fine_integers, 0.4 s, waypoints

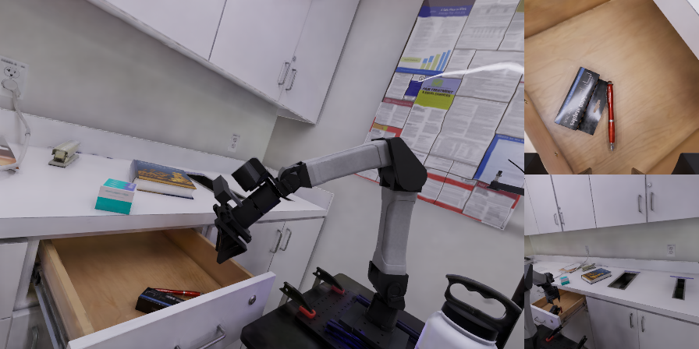R 332 259 -24, 40 37 -84, 81 -56 14, 41. Camera -37 708 259, 59 -80 -12, -74 -59 31
33164,25894,-2447,-25291,-13900,-8373,4079

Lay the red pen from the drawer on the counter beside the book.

35494,26356,-7320,-24213,-13286,-7377,4110
